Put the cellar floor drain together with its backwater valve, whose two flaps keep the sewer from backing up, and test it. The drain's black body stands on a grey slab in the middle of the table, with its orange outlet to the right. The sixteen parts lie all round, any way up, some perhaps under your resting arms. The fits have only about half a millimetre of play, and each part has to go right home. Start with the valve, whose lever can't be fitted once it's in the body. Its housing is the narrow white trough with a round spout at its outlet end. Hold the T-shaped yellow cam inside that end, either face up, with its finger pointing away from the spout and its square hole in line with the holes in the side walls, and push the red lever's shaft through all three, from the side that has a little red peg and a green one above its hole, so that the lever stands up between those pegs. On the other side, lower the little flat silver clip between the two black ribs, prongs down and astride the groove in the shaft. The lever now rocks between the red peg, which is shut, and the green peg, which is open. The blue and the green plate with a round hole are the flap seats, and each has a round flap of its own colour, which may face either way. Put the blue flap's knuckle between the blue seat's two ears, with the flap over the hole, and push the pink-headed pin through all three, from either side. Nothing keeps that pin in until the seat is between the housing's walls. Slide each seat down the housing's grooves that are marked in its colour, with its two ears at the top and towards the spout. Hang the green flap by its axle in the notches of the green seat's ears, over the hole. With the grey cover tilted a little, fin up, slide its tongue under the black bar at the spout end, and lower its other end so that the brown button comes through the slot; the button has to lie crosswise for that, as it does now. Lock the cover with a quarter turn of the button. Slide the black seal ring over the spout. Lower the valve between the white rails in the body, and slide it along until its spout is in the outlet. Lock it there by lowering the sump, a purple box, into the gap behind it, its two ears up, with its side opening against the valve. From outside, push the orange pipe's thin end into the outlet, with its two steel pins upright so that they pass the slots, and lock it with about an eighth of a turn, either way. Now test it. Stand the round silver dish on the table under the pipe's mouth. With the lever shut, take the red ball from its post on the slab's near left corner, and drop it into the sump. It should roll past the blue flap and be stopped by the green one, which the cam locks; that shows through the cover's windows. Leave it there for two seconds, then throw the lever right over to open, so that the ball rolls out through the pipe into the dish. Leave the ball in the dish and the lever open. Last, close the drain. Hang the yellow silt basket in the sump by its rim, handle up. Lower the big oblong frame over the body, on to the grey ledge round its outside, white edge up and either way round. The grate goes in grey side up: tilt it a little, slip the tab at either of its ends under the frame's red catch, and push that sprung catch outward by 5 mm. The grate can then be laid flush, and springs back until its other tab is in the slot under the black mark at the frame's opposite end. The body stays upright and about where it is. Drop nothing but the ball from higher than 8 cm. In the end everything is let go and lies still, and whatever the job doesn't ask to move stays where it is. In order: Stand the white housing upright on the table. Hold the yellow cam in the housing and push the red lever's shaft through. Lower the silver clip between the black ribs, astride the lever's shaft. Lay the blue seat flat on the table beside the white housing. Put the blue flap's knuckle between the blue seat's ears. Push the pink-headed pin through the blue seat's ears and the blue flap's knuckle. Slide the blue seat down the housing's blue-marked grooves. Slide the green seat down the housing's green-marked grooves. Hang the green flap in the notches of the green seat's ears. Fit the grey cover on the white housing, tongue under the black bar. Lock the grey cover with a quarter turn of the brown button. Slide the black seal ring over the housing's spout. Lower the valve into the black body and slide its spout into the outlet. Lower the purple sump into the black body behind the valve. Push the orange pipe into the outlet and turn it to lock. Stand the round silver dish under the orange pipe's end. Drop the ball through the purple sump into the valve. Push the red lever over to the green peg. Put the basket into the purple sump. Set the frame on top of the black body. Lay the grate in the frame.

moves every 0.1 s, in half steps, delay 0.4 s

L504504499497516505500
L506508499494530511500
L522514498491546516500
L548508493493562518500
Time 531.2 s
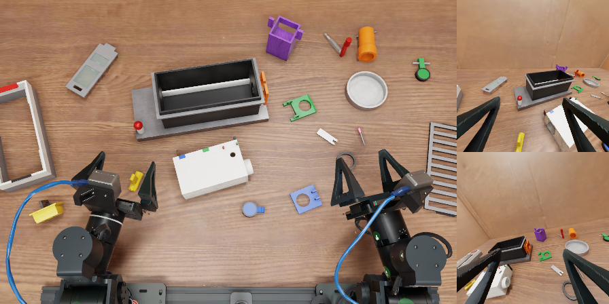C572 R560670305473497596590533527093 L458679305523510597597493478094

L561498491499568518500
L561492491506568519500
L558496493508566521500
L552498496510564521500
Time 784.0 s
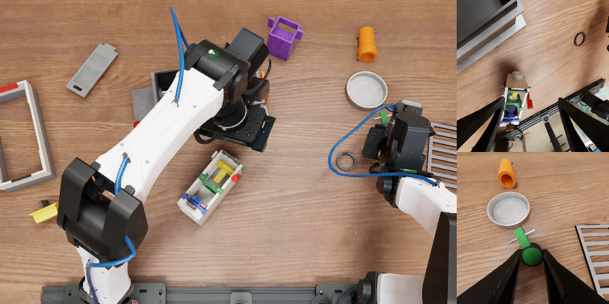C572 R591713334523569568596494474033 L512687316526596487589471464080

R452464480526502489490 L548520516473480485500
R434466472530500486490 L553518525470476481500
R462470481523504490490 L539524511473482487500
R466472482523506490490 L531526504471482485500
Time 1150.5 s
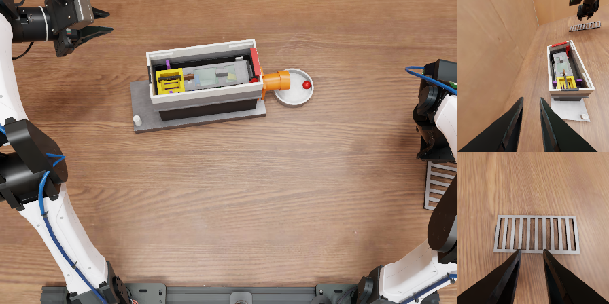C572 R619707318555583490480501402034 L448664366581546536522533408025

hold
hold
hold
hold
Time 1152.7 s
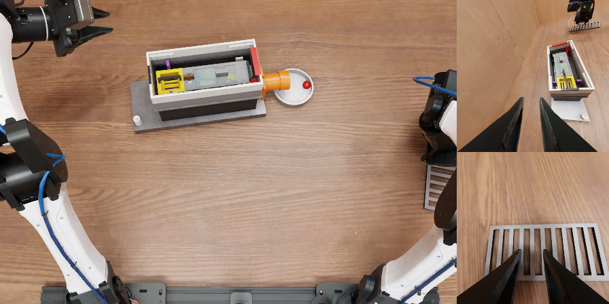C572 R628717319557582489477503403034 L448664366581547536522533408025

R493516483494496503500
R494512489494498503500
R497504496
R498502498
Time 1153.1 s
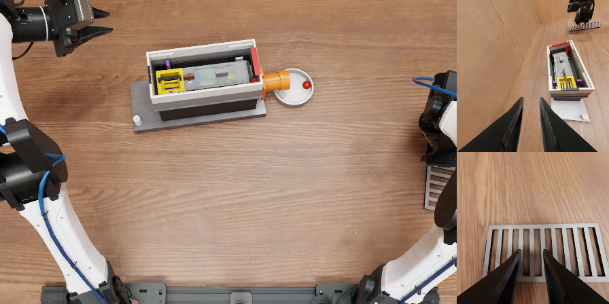C572 R628718318557582489477503403034 L448664366581547536522533408025

hold
hold
hold
hold
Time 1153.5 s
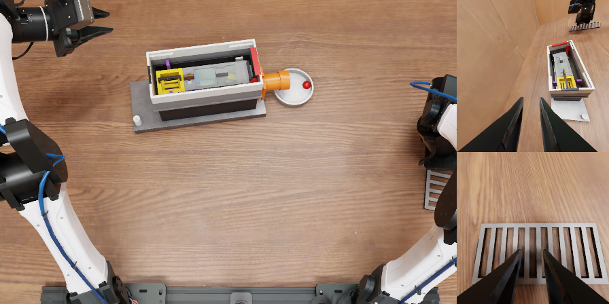C572 R628719317556582488478500402034 L448664366581547536522533408025

hold
R500506498
R500508498
R501510496
R502512498
R504512499
R502512500
R504510497502498500500
R504510499
R502506500
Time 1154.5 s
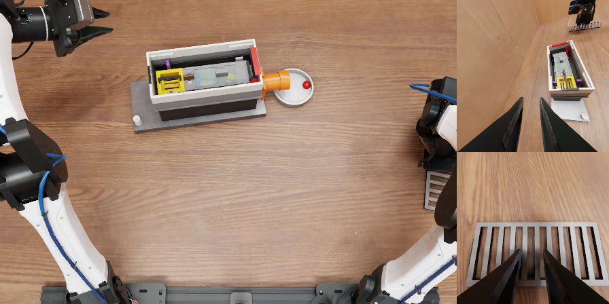C572 R628721316555582487478499402034 L448664366581547536522533408025

hold
hold
hold
R500502502500500500466
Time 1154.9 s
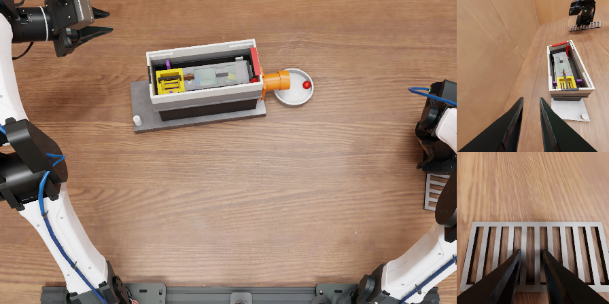C572 R628722315556582488478500402034 L448664366581547536522533408025

R500502502500500500466
R500500500500500500473
R500500500500500500473
R500500500500500500473
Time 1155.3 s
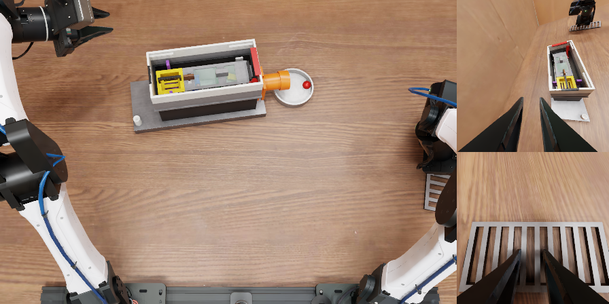C572 R628722315556582488479500402034 L448664366581547536522533408025

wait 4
R504472509508500499490
R508442521513498496490
R493408520512482498490
R484376521512468498490
R462364525512454498490
R442374525506448501490
R411394526502444502490
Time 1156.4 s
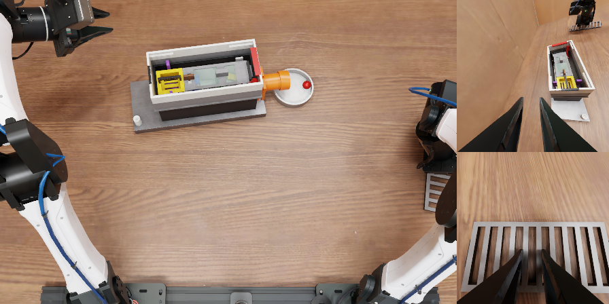C572 R628721316555583489480500402028 L448664366581547536522533408025

R396404531503444504490
R399416535507452503490
R409424537511460502490
R416424542514466499490
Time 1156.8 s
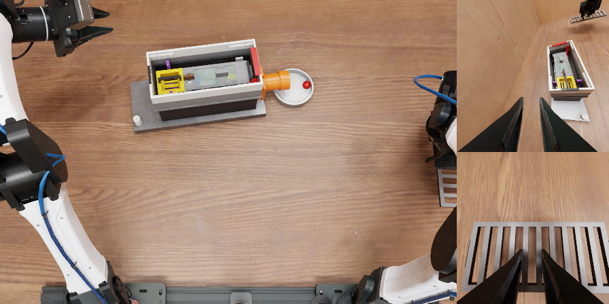C572 R622704317555584502499503400028 L448664366581547536522533408025

R443434535514476499490
R443434533516478499490
R434434530514478499490
R415428536514472501490
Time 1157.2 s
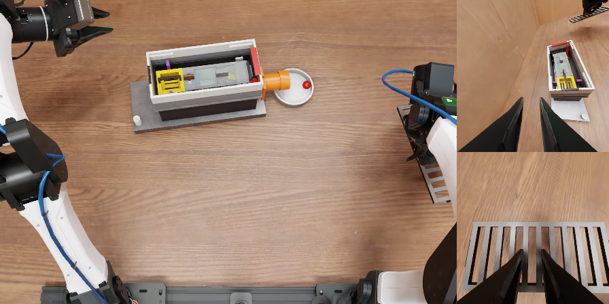C572 R606696320550586512524499403028 L448664366581547536522533408025

R439434534518482501490
R439436532519482503490
R432438529517482503490
R413432536519478503490
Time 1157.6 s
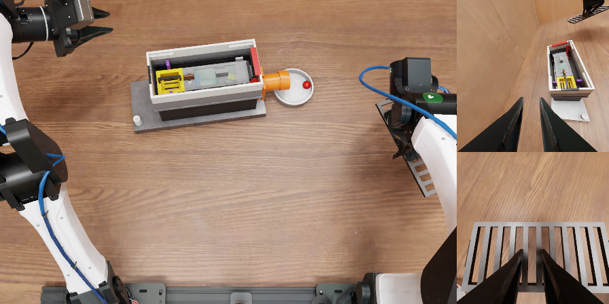C572 R596692322548586517537499407028 L448664366581547536522533408025

R436440530519486503490
R436446528517486503490
R430450527513484504490
R413448534513480506490
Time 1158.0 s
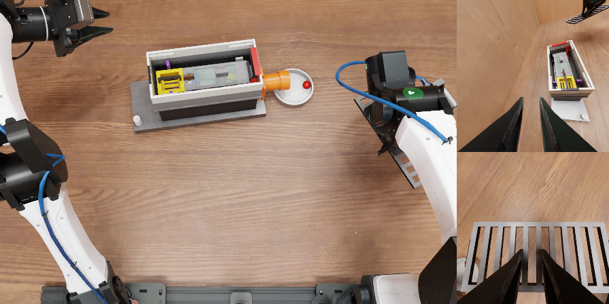C572 R586688326544586524548500412028 L448664366581547536522533408025

R436458528513486504490
R435462524511486504490
R425460526511484504490
R408456531513480506490
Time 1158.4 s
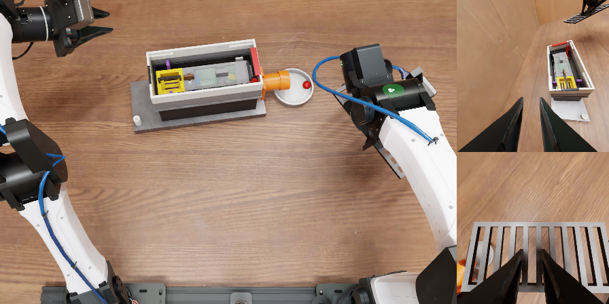C572 R577685328541586530555503417028 L448664366581547536522533408025

R433462524511486506490
R433462522509488504490
R425460524509484504490
R406460530511480506490
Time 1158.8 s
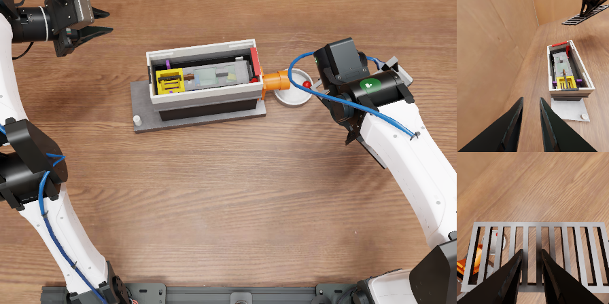C572 R565682332537586536565505424028 L448664366581547536522533408025

R431464521511486506490
R433464521511486506490
R423462522509482506490
R405460528509476506490
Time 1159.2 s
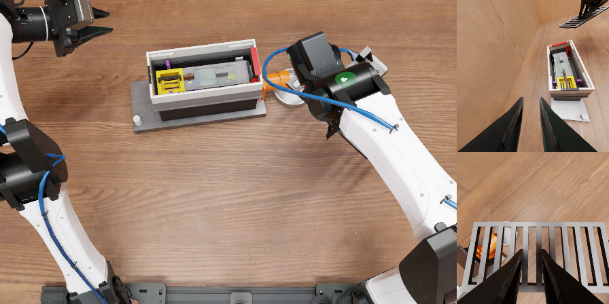C572 R556680335533586539570506429028 L448664366581547536522533408025

R428466519509482504490
R430468517509482504490
R420464521509478504490
R403460526509474506490
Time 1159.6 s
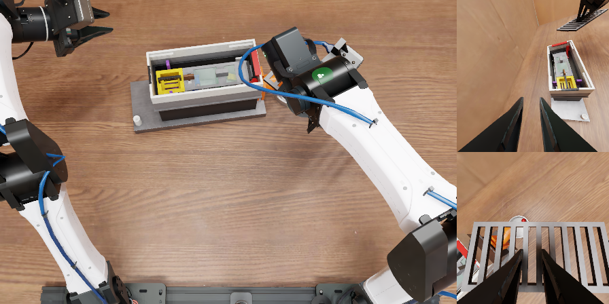C572 R545679338528585544576508435028 L448664366581547536522533408025

R426466516507480505490
R427468513507478505490
R422466516507476505490
R402464522509470506490
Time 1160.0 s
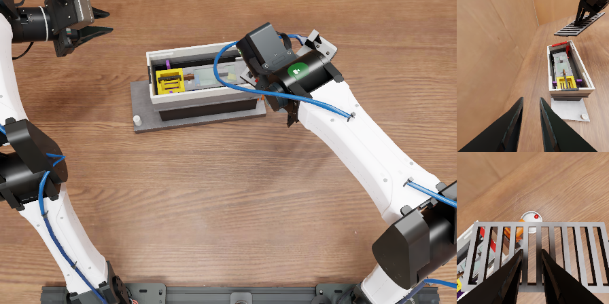C572 R534678342523585547582510443028 L448664366581547536522533408025

R423468514507476505490
R423470512507474505490
R416466518509472506490
R400464520509466506490
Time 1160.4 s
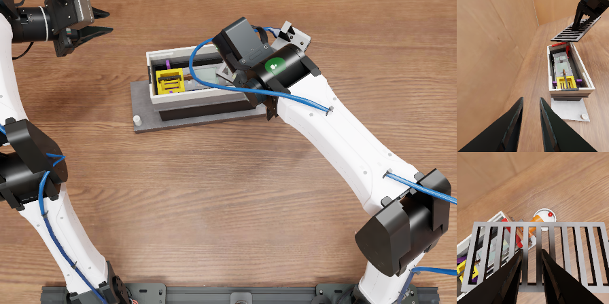C572 R521677346516585551588512454028 L448664366581547536522533408025

R394468520509462506490
R402468518509462506490
R413468514507464507490
R434466508507472507490
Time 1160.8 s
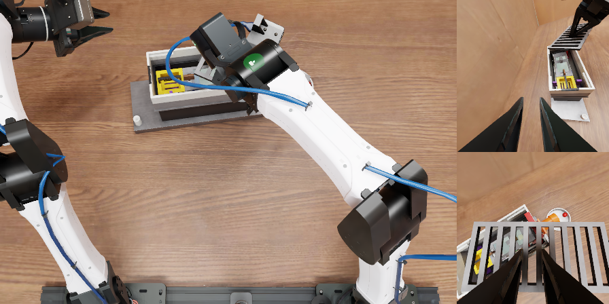C572 R512676348510585552592512463028 L448664366581547536522533408025

R442468505508472509490
R444468504510472508490
R444468504510472508490
R449470499507474507490
